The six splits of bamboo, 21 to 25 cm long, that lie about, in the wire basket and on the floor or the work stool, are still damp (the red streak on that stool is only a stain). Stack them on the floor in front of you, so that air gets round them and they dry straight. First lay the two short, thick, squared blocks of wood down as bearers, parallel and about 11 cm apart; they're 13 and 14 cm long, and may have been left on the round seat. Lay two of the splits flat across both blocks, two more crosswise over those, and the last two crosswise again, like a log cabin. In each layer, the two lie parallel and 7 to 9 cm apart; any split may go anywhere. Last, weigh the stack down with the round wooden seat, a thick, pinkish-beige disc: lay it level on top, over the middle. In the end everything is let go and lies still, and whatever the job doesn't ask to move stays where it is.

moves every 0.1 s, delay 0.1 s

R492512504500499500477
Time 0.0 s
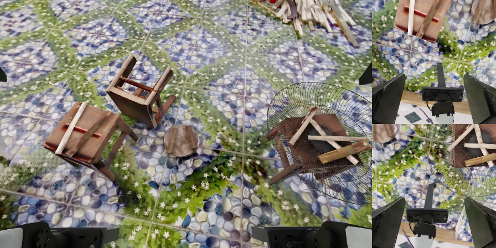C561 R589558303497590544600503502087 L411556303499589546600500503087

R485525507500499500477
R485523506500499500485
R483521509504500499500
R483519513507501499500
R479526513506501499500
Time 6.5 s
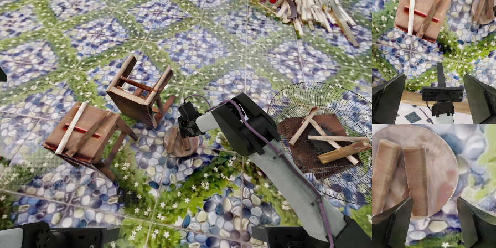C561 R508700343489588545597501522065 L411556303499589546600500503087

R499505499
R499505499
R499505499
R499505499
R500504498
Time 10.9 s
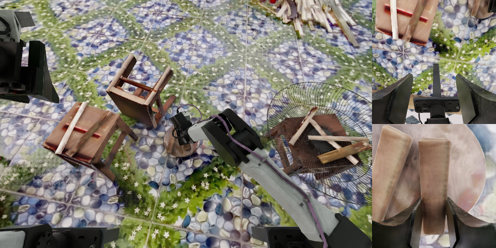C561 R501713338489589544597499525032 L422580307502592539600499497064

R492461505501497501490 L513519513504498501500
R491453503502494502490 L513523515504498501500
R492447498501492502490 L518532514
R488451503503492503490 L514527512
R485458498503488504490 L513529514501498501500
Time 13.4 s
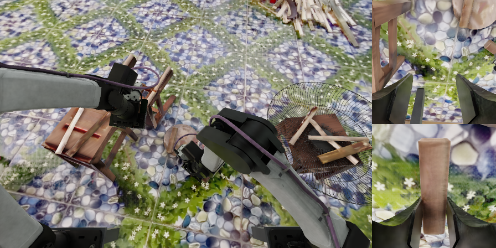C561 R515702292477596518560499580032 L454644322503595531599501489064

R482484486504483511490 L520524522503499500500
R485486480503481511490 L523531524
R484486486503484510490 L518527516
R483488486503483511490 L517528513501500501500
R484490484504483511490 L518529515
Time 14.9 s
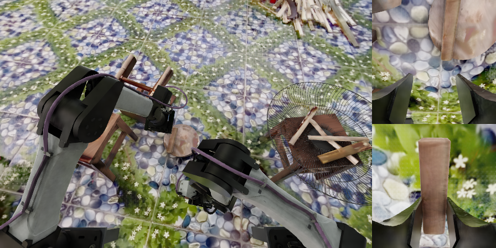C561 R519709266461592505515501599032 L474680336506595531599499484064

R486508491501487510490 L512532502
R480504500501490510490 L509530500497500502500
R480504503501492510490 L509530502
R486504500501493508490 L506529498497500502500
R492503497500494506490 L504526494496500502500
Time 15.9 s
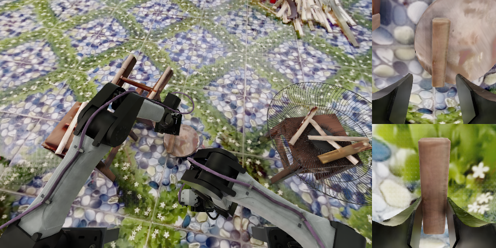C561 R519717263457590502503500600032 L481696342507595532598499482064

R491495498499496505490 L498519488496500502500
R492496498499497505490 L500518490496500502500
R493496500500498504490 L500515491496500502500
R495497501 L501511492497500502500
R498498500 L500508491497500502500
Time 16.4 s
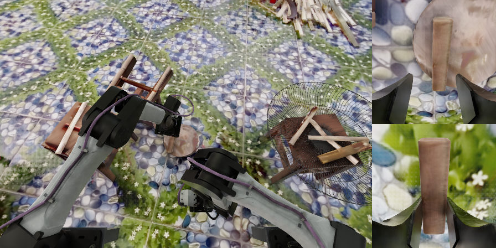C561 R516716263453588499499500600032 L480699341507595531598499482064

L500508491497500502500
L499508491496500502500
L499508491496499502500
L499507492497499502500
L498505492497499502500
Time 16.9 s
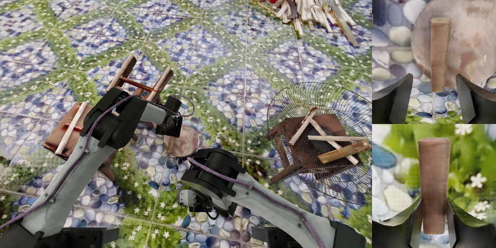C561 R515716263452587499499500600032 L481700341507595530598499482064

L498503495
L498501499
L499499501
L499499502
L499499502
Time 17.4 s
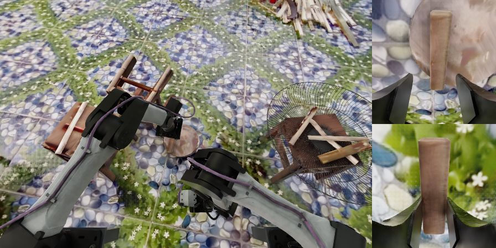C561 R516716263452588499499500600032 L481701338505596528598500482064

L499499502
hold
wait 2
R501503498 L501507501
R502507494 L503514501500501499500
R502507494 L504519501
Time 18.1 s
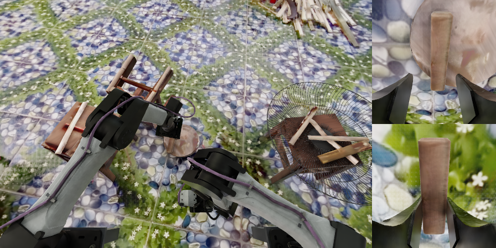C561 R516716263452588499499500600032 L481702339505596528598500482064

R503507494 L503521498
R504506496 L503517498
R504506498 L504511499
R504506498 L504508500
R504505498 L504507500
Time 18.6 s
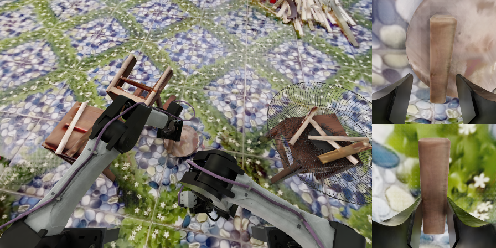C561 R516717262451587499499500600032 L481709339505596528598500482064

R501503499 L504509499
R498501500 L503508499
R497500501 L503507499
L503507499
L504505499
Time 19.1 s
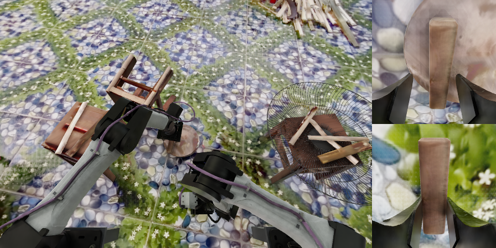C561 R517718261452588499499500600032 L481711339505596528598500482064

L503503499
L503502498
L503501499
L503501499
L503501499
L503501499
L503501499
L503501499
L502501499
hold
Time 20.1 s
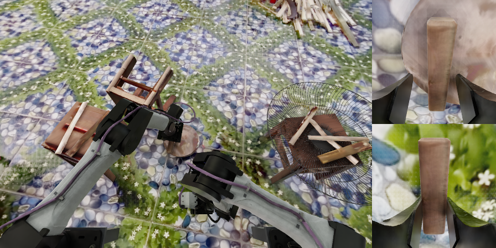C561 R517718261452588500499500600032 L481713339505596528598500482064

hold
hold
hold
R500500500500500500525 L500499500500501500460
R500500500500500500525 L500499500500501500460
R500500500500500500523 L500500500500501500472
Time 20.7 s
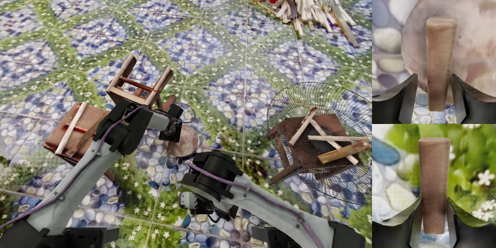C561 R517718261452588500499500600043 L481713339505596528598500482040

L500500500500500500493
L499499500501500500493
L499499501501500500493
hold
R496493502 L502493504500500500471
R492486504 L504486508
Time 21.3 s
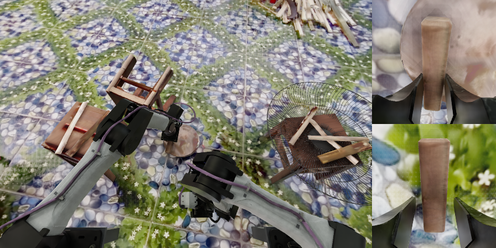C561 R517718261452588500499500600056 L482713339505596527598500482030

R492477504 L504476508
R492468504 L505467509
R502457503497504498500 L508454504501505500490
R512452502494508496500 L512441499500510500490
R521453503490514494510 L521441494501517500490
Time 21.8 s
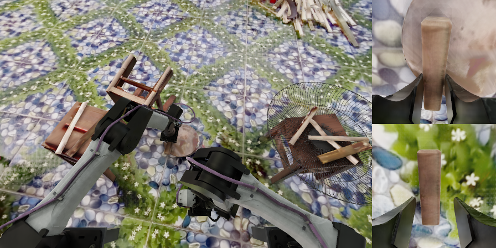C561 R514708263450587501500499600056 L480710336504597524598501481029

R525456505487519494510 L529448491502522499490
R522470502488516494506 L525463491501519499490
R525472498487516494500 L523475484499520499490
R528470495485517493500 L521480481499521499490
R525474493487514494500 L517479486500517499490
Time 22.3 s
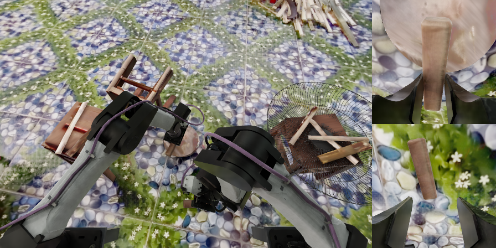C561 R520694267454589503520507598065 L487701329507597521591503460029

R525470497487516495500 L524477487501520497490
R528469496486517495500 L530476488502522496490
R526474492486514495500 L526475494503518495490
R528471494486516495500 L529478491503520495490
R530470492485517494500 L530480488502521494490
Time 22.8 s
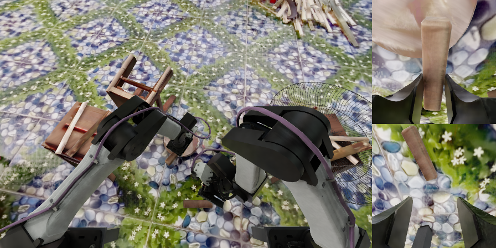C561 R528683271458591504541515590065 L491702317508599515580502440029

R526474490486514495500 L526480494503518494490
R529472491486516494500 L528481490502520494490
R532471488484517494500 L530482488503522494490
R527475486485514494500 L528480493503518494490
R528471488485516495500 L530482489503520493490
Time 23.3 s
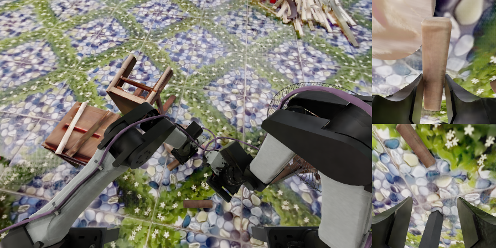C561 R536672274462592504559521578065 L496704308512599510564500423029

R531470485484517494500 L532484486503521493490
R527474484485514495500 L528484492503517493490
R528471487485517495500 L530487489502519493490
R530470484483518494500 L531490486502522492490
R525474484485515495500 L525491490502518493490
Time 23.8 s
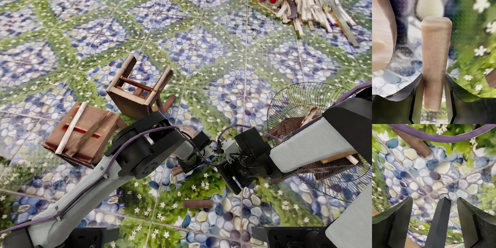C561 R544663276466594503574524562065 L502705300516598507545499411029

R525470490487517495500 L524498484501520493490
R526467491486518495500 L523504481501522494490
R522471491488515495500 L518504485501518495490
R525468494488517495500 L514515482500520495490
R528467491487518494500 L510526482500522495490
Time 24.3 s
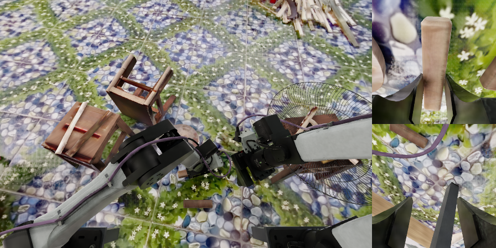C561 R553653278470595502587526542065 L511705295524597505523500403029

R524472489488515495500 L506525486500518496490
R527469491488517494500 L507523492500515496490
R529467490487519494500 L512519499501512495490
R524472490488515495500 L516512505501509494490
R528470492489517494500 L513506504501506495490
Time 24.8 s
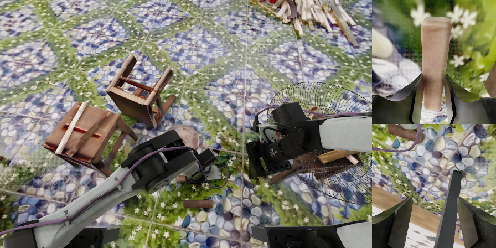C561 R562643281474597501595525520065 L510716290524597500505499400029

R530470491488518494500 L509501501500504496490
R525474490489516495500 L509498501499503496490
R530474493490518495500 L508498500499502497490
R533474492489519495500 L507499500499502497490
R527477491490515496500 L506499501499502497490
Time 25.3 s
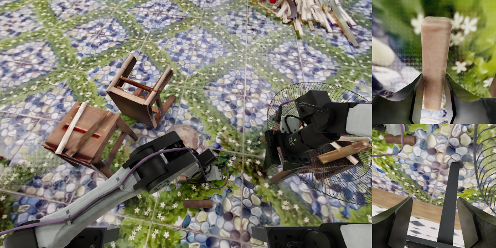C561 R572636284480598500598520498065 L511717290526596500502499400029

R531478494490517496500 L505499501
R532481492489518496500 L503500500
R526484491489515497500 L501500500
R530488492489517496500
R532490491488519497500
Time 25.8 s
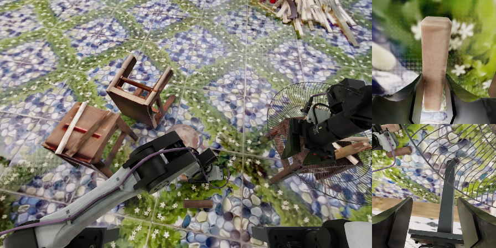C561 R585630288485599502595515475065 L513716290529596499500499400029

R526491490489516498500
R531493493489518497500
R531495493489519497500
R524496492490515498500
R529498493490518497500
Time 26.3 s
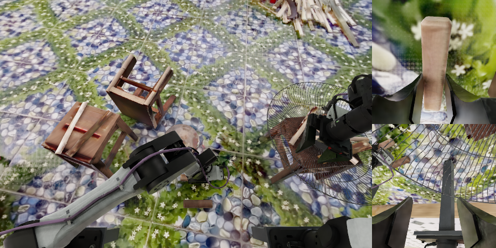C561 R598630292489599500588510453065 L513716290529596499500499400029

R531500494490519497500
R525499495491517498500
R529500494491519497500
R530501496492520497500
R525500495492517498500
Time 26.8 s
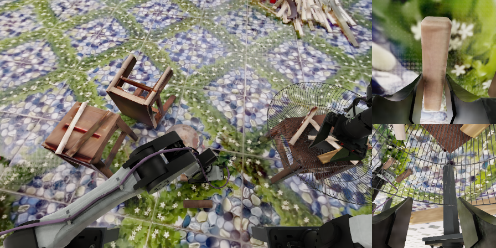C561 R610632295494600499576504435065 L513716290529596499500498400029

R528503495492519498500
R530504496492520497500
R524502496493517498500
R527504496493519497500
R528506497493520497500
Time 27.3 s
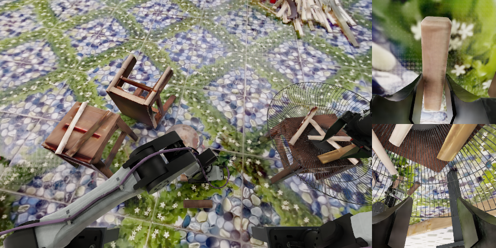C561 R622635298499600497560499420065 L513716290529596499500498400029

R525505497494517498500
R523508495494517498500
R519508494494516498500
R518509496495515498500
R517508496496513498500
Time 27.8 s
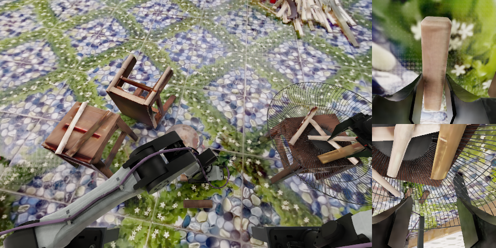C561 R632639301502600495542495410065 L513716290529596499500498400029

R513505495496510498500
R510505496497508498500
R507506496497506499500
R506507495497505499500
R506508494497505500500
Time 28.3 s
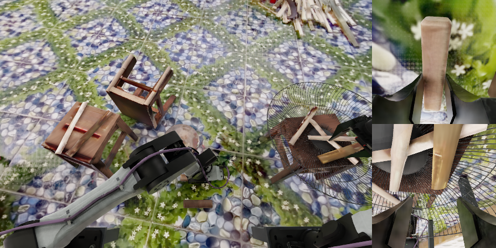C561 R635642302503600494534494406065 L513716290529596499500498400029

R506508494497505499500
R506508493497505499500
R505505493497504500500
R504503492496503500500
R502502491496502501500
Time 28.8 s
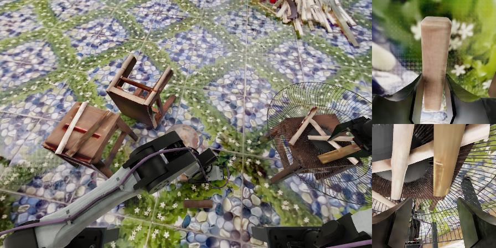C561 R636645302504600495530494405065 L513716290529596499500498400029

R502501491496502501500
R502500492496502500500
R502500492496502500500
R502499493497502501500
R500499493497501501500
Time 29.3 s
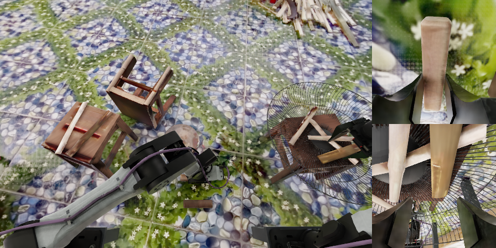C561 R637645302504600494529493405065 L513716290529596499500498400029

R498499494
R495499495498500502500
R495499496
R496499498
R497499499
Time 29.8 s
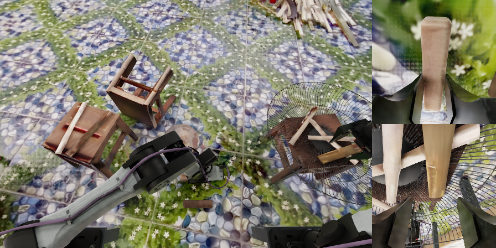C561 R637645300504600492528491404065 L513716290529596499500498400029

hold
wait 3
R501507500 L499504500
R504513499500498500500 L499508500
R505519499 L500507500
R506521499 L502504502
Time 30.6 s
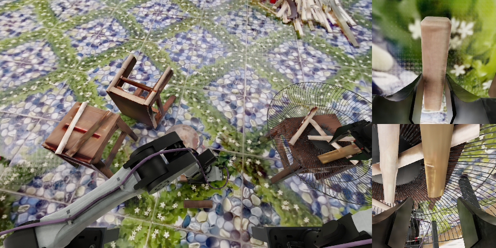C561 R637646300503599490528490405065 L512718289528596498500498400029

R508519501502498499500 L505500504
R509515503503498498500 L505500504
R508514504503498498500 L505500504
R507514504503498498500 L505500504
R505515504503498498500 L505500503
